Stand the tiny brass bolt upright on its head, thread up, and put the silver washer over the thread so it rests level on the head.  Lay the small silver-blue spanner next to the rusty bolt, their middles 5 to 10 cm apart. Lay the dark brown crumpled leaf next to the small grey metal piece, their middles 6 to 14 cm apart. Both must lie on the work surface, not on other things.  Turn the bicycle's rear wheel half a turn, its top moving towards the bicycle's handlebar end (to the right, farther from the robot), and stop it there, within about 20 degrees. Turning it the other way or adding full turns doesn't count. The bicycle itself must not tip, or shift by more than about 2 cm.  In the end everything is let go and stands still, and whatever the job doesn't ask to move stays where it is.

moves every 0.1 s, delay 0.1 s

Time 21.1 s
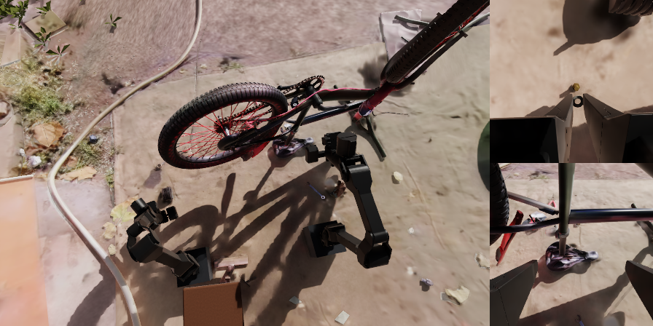C570 R578715354486565575598499519086 L395805292493598516593501536008

L497504504
L499503502
hold
hold
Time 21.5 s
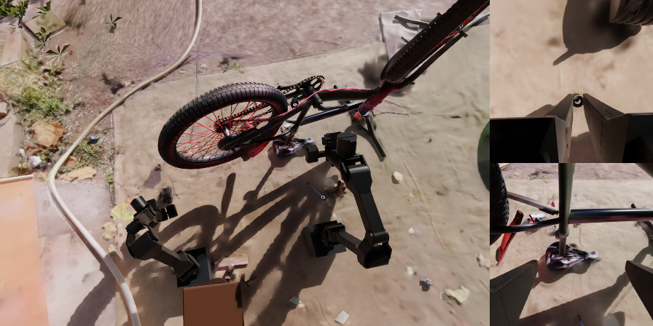C570 R578715354486565575598499519086 L395806294493598516593501536008

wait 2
L499501500
L499502500
L500504499
L500505499
L500504500
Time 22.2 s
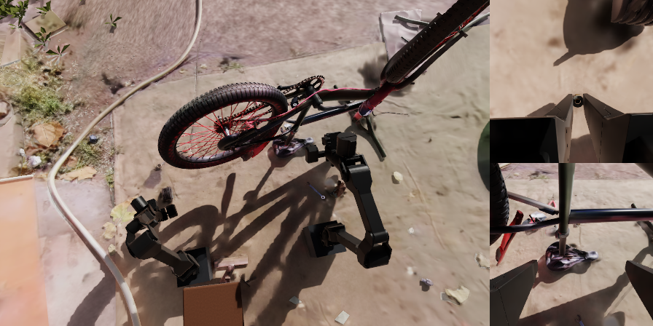C570 R578715354486565575598499519086 L394807294493598516593501536008

L500504500
L500504500
L500503500
hold
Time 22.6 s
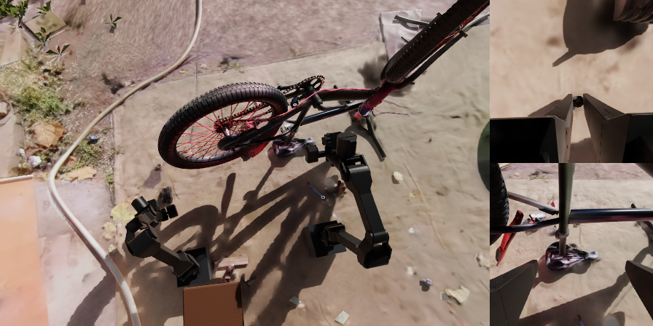C570 R578715354486565575598499519086 L394808294493598516593501536008

hold
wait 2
L500500499500499500514
L501500499500499500513
L501500500500500500508
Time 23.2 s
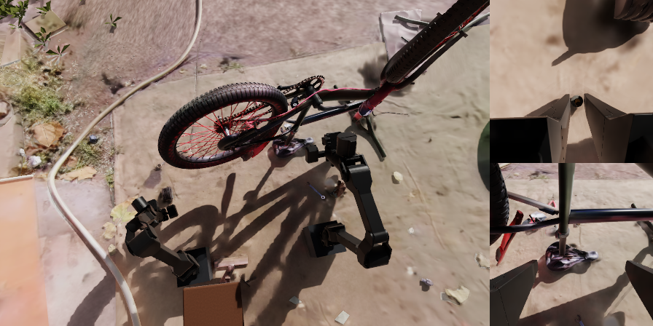C570 R578715354486565575598499519086 L394808294493598516593501536019

hold
hold
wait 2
L499493499
L500486499
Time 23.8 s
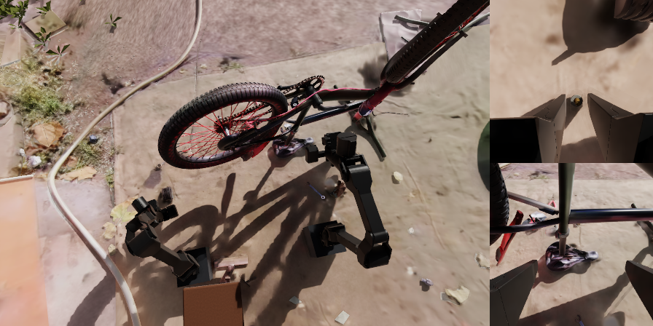C570 R578715354486565575598499519086 L395808294493598516593501537021

L500483501
L500484501
L500489500
L500493499
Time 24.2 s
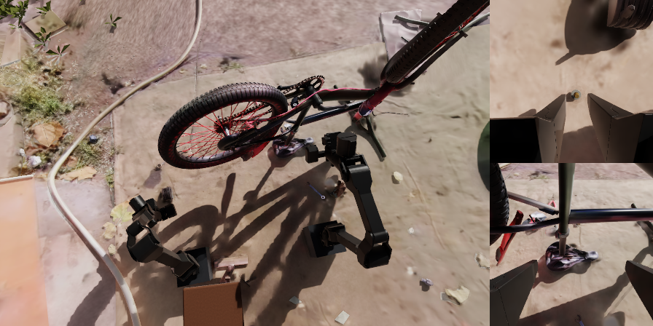C570 R578715354486565575598499519086 L394802294493598516593501537021

L500497500
hold
hold
hold
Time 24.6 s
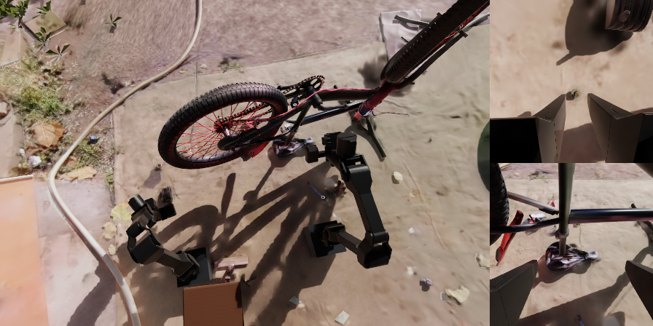C570 R578715354486565575598499519086 L394801294493598516593501537021

hold
L509496503503499502540
L518493507505498504540
L533487513511496507540
L544481519517494509528
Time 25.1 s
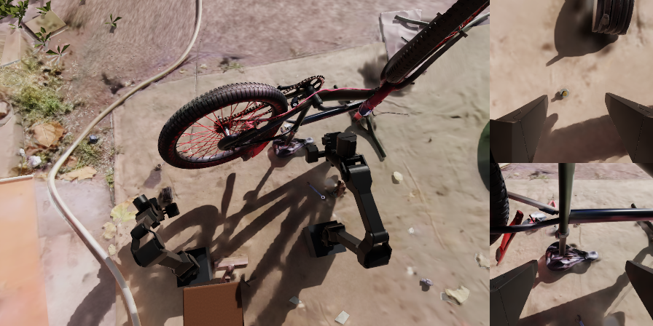C570 R578715354486565575598499519086 L399799296489597521592502538064

L555478522523494506515
L558475524527495502500
L559475526530496496500
L558474528531497492500
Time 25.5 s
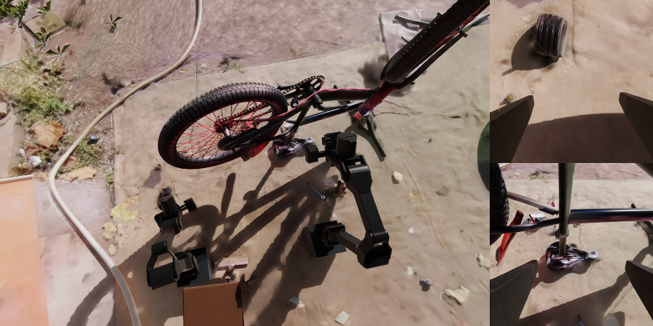C570 R578715354486565575598499519086 L421790304481585549589495545086

L556474531531496486500
L554473533530496482500
L550474534528495476500
L549474536527496474500
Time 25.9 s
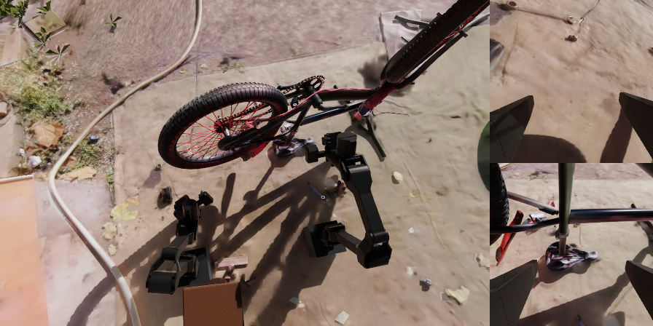C570 R578715354486565575598499519086 L443779317491561579582459541086

L547474538525496471500
L545474540524495468500
L543475540522496466500
L541476539520497467500
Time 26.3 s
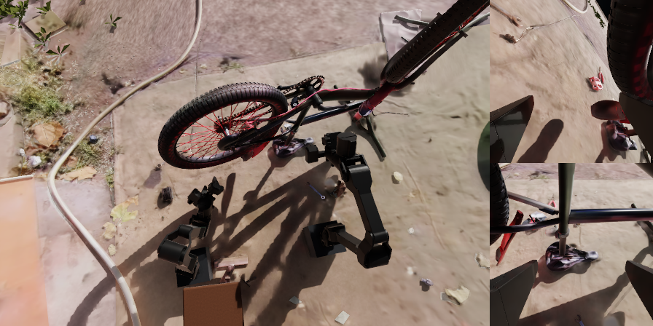C570 R578715354486565575598499519086 L462770332504532595553419525086

L533481532515498472500
L525485525512499477500
L517491517508500485500
L512493512505500489500
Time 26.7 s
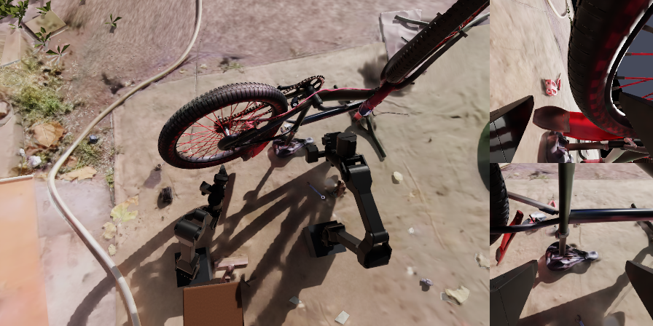C570 R578715354486565575598499519086 L474763344509511599520402509086

L507496507503500493500
L504498504502500496500
L502499502
hold
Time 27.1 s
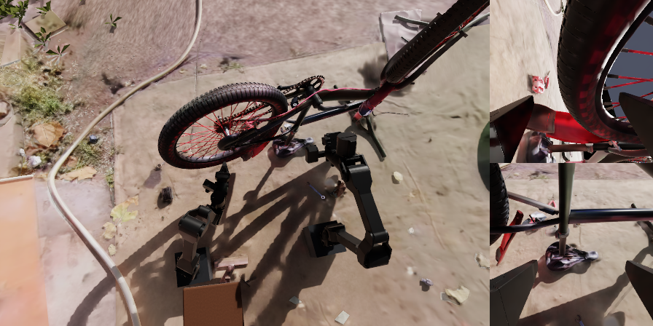C570 R578715354486565575598499519086 L477761347509506599511401505086

hold
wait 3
L501500507501498499500
L502499514502497499500
L502497522504497499500
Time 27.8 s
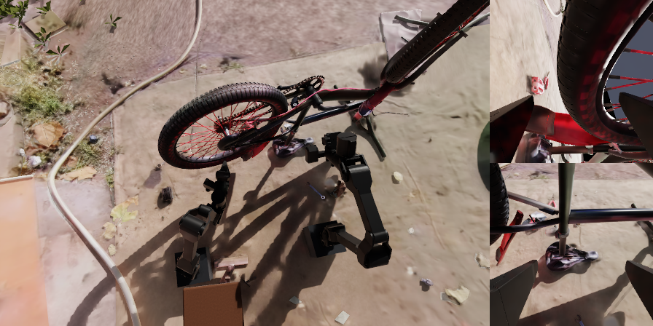C570 R578715354486565575598499519086 L477761349508505600511401504086

L502498525504497499500
L501499522504497499500
L499499518504497500500
L499500511
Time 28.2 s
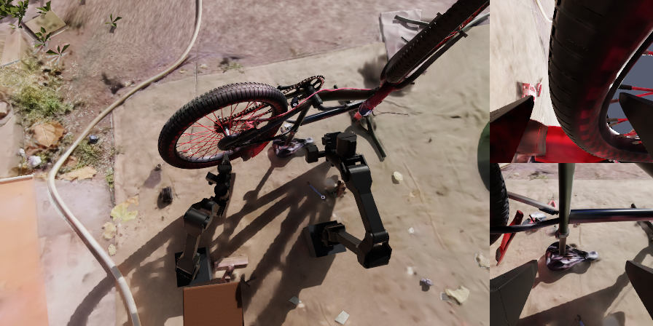C570 R578715354486565575598499519086 L479761358504499600509400499086

L499499506
hold
hold
L500500500500500500495
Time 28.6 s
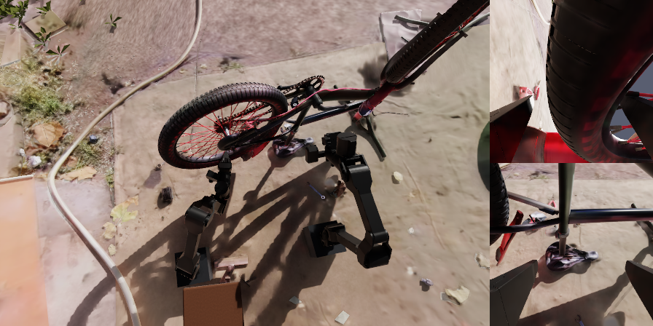C570 R578715354486565575598499519086 L478761360503498600509400498086

L500500500500500500495
L500500500500500500495
L500500500500500500495
L500500500500500500495
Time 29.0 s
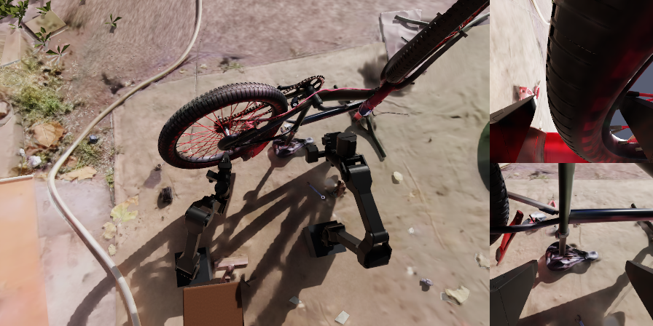C570 R578715354486565575598499519086 L478761360503498600509400498076

L500500500500500500495
L500500500500500500495
L500500500500500500495
L500500500500500500495
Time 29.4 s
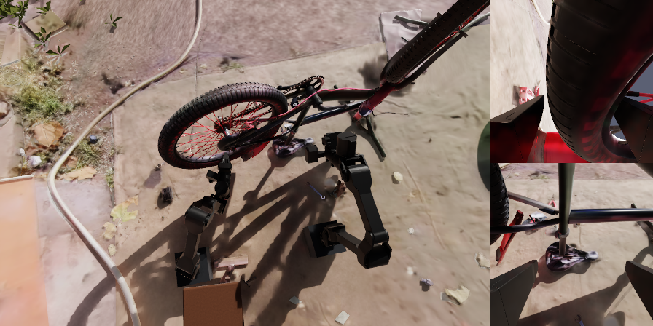C570 R578715354486565575598499519086 L478761360503498600509400498067

L500500500500500500495
L500500500500500500495
L500501500500500500495
L500499500500500500495
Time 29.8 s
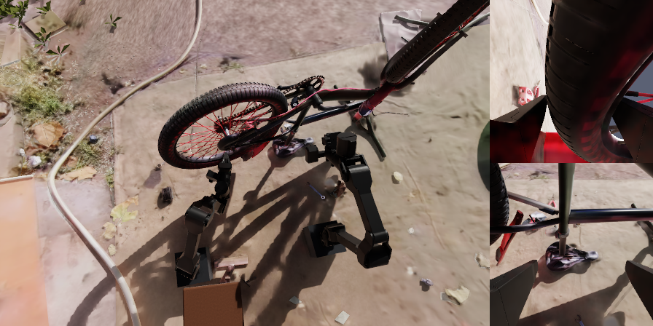C570 R578715354486565575598499519086 L478760360503498600509400497058

L500501500500500500495
L500500500500500500495
L499501500500500500495
L500500500500500500508
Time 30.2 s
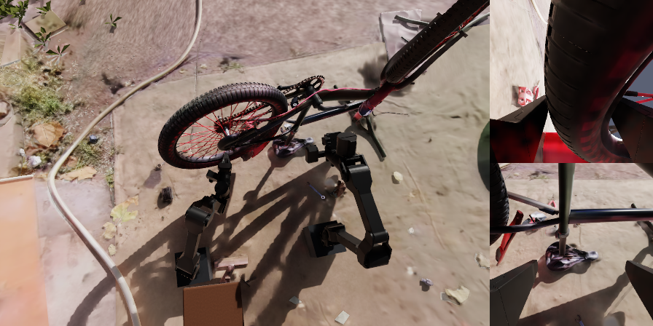C570 R578715354486565575598499519086 L478760360503497600509400497055

hold
hold
hold
L491499496498498505500
L481498492496497509500
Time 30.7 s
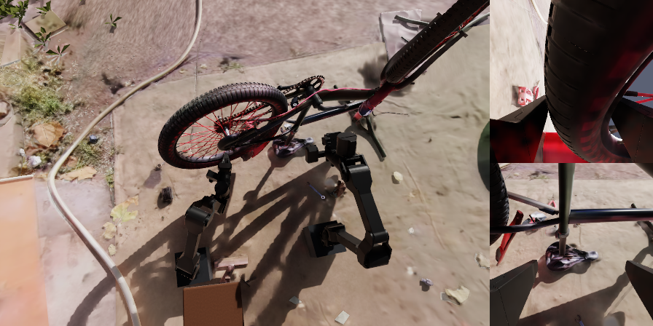C570 R578715354486565575598499519086 L478760360503498600510400498055

L465494485495495518500
L456489480495493525500
L451483477495492528500
L452477478494492528500
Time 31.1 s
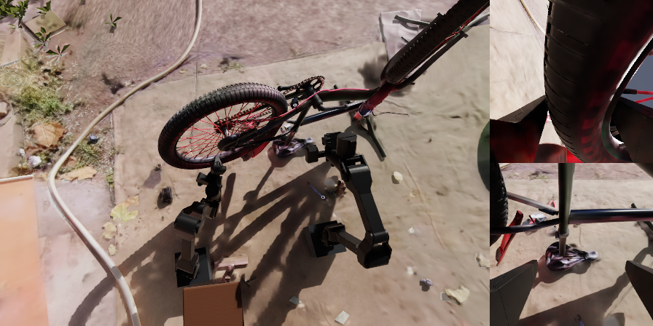C570 R578715354486565575598499519086 L464757354496504600536407505056

L455471479494492528500
L456468479494491528500
L460462481495491528500
L464458482496491529500
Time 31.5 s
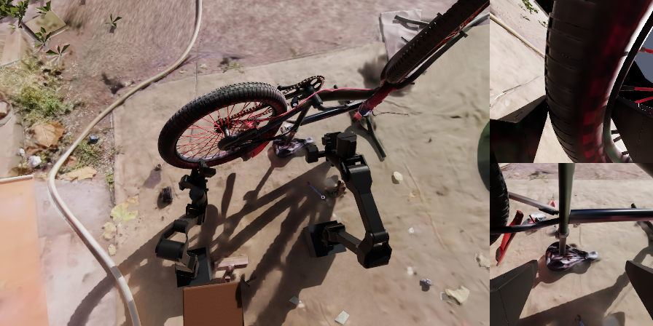C570 R578715354486565575598499519086 L446745346484507598568428516055

L468454484497492529500
L472451485497493529500
L477447488496494529500
L481445490496495529500
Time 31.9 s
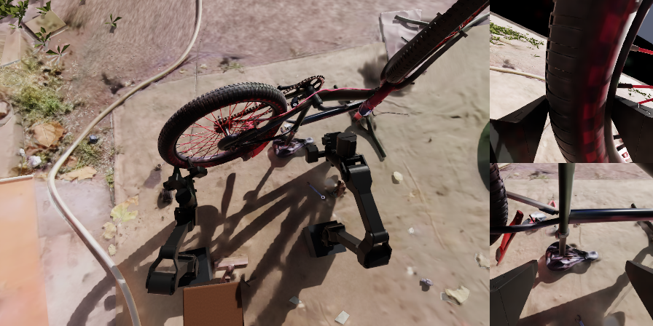C570 R578715354486565575598499519086 L434727341473501596589461525055

L488442493493497528500
L492442495490498527500
L498440497489499527500
L502442499489499526500
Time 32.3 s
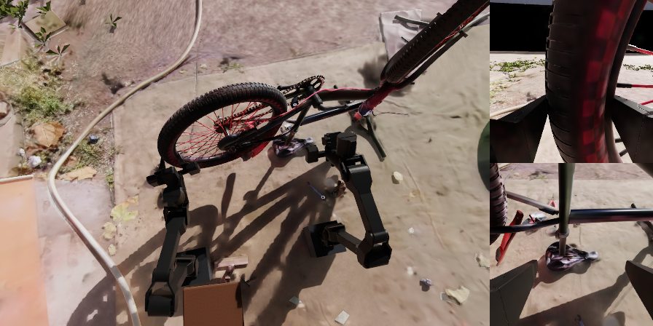C570 R578715354486565575598499519086 L430704339471500596596500529055

L508442502492500527500
L513442504494501528500
L519446507496502529500
L523446509497503529500
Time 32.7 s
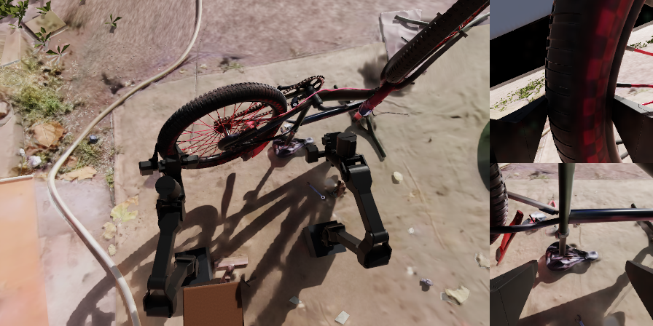C570 R578715354486565575598499519086 L434682340473499596588540525055

L529450512497505529500
L532453514497506529500
L536458515497507529500
L539462517495508528500
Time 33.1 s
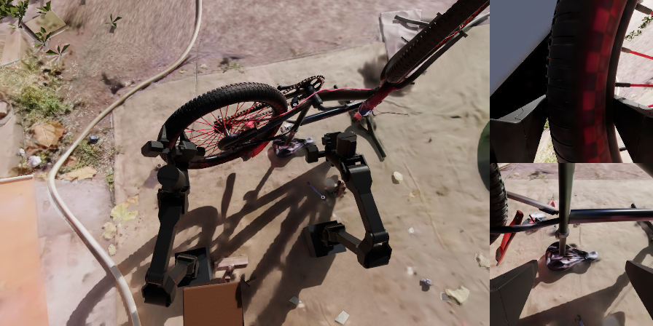C570 R578715354486565575598499519086 L446662345483492598567573517055

L543467519494507527500
L546471520493507527500
L548478522495506529500
L549482522498506530500
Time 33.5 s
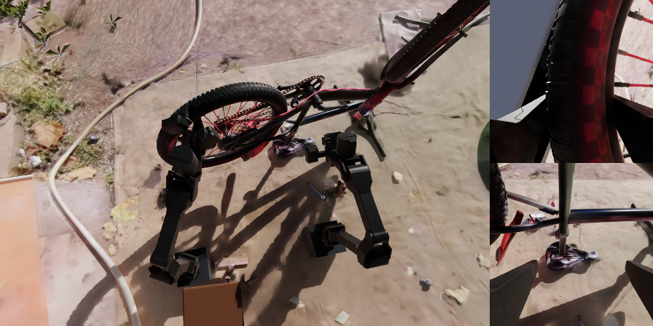C570 R578715354486565575598499519086 L464650353497496600535594505055

L544489521500505528500
L539494519501505525500
L528498514502503518500
L520500510502502513500
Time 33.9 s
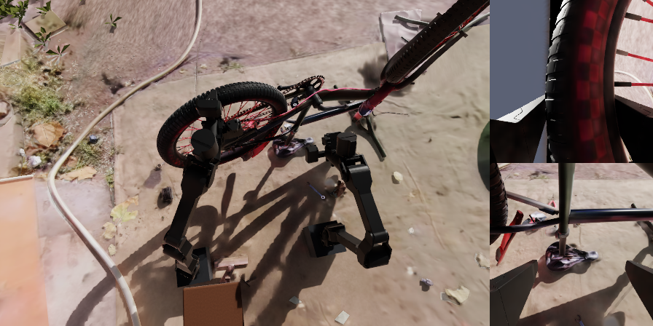C570 R578715354486565575598499519086 L482646360507495600499600505056

L512500506501501507500
L508501504500501505500
L503501502
hold
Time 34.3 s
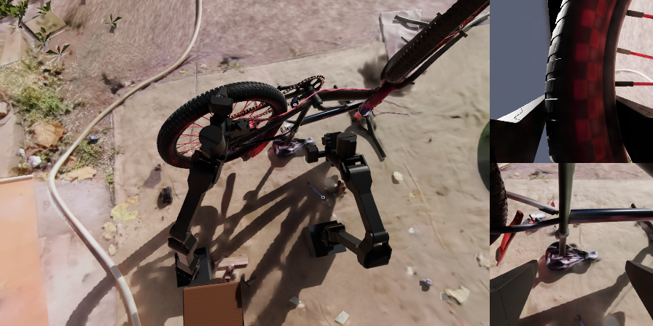C570 R578715354486565575598499519086 L486646362509494599490599507055

hold
hold
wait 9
L500500500500500499530
L501501500500500500530
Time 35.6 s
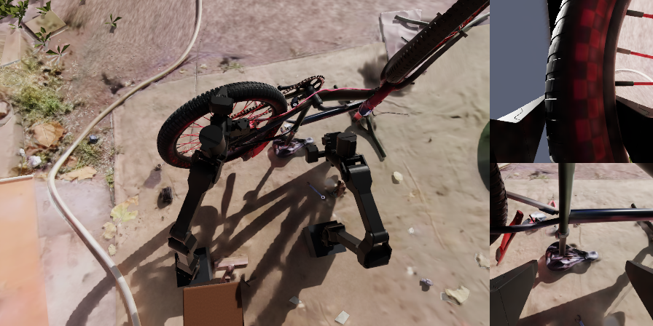C570 R578715354486565575598499519086 L486646363509495599489599506061

L500500500500500500519
L500498499
L499497499
hold
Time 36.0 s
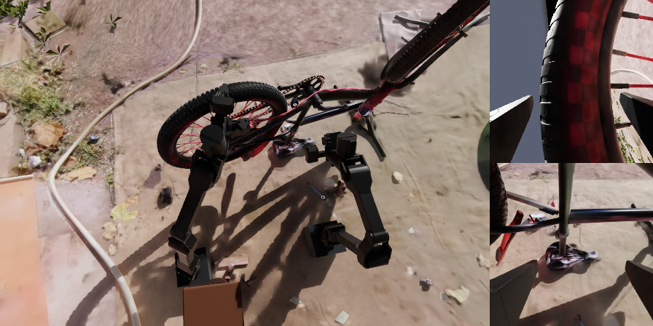C570 R578715354486565575598499519086 L486647363509495599489599506086

L499500489
L499502478500501500500
L497503466500503500500
L497502459501503500500
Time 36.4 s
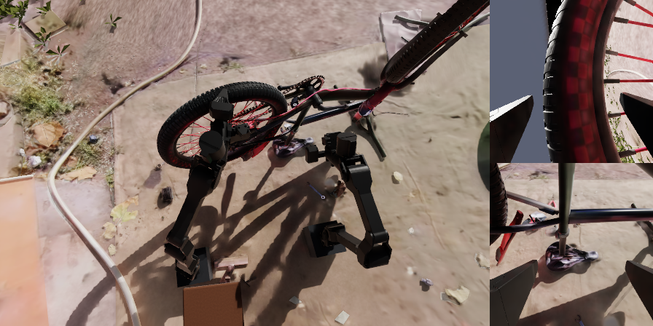C570 R578715354486565575598499519086 L486648357510495599489599506086

L497503464501503500500
L498503472
L497501483
L500501491
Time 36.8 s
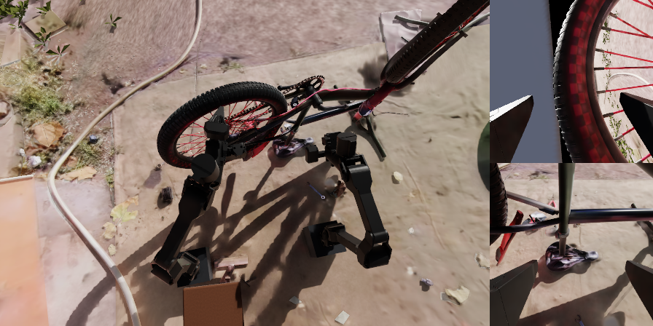C570 R578715354486565575598499519086 L485648344513494599490599507086

L500500496
hold
hold
hold
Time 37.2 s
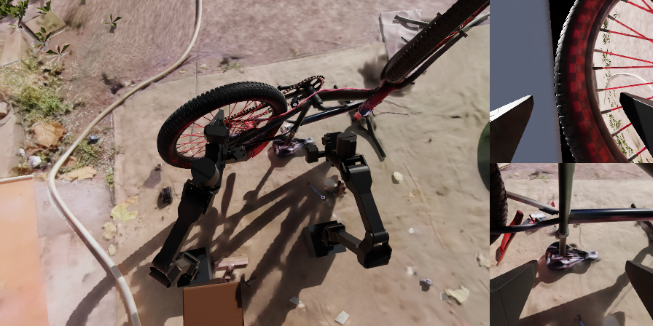C570 R578715354486565575598499519086 L485648342513494599490599507086

hold
R502509497498499498460
R504517495495498495460
R507533491491495491462
R510545487488493488484
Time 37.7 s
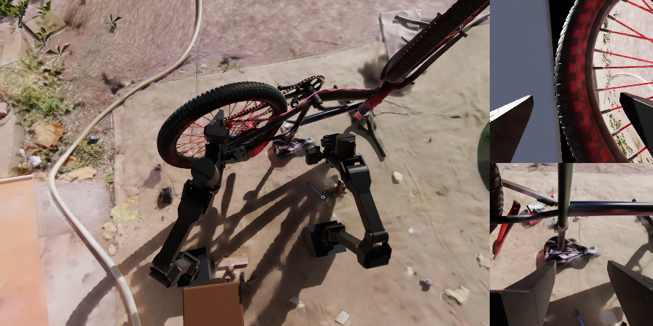C570 R579720353487569571598496521039 L485648342513494599490599507086

R512557483485491487505
R513560481483490486500
R514563481482490487500
R514562481482489488500
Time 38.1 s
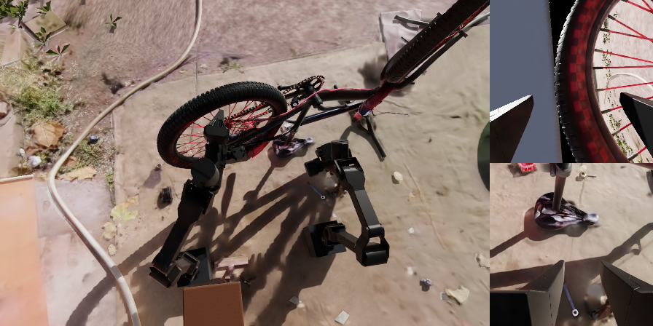C570 R583742345493584553593486535033 L485648342513494599490599507086

R514563481482488489500
R513562482482488491500
R513562481481488492500
R514561481481488493500
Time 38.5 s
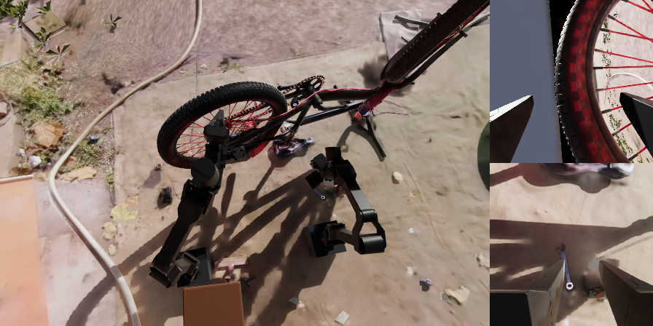C570 R589767337497596529583486553033 L485648342513494599490599507086

R513561482482488495500
R513560483483489497500
R509551488488493498500
R505542493493496499500
